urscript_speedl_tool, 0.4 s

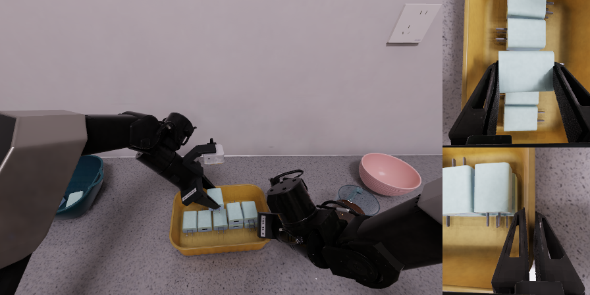R 116 428 254, -16 73 66, 99 16 6, 7. L -19 390 289, 65 76 -3, 13 -15 -98, 49. Camera 489, 0 64 77, 100 0 0

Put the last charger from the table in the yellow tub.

speedl(in_tool([0.000, 0.000, 0.000, 0.00, 0.00, 0.00]), a=5) # right
rq_move(253) # right
speedl(in_tool([-0.016, 0.006, 0.031, -0.04, 0.00, 0.06]), a=5) # left
rq_move(239) # left
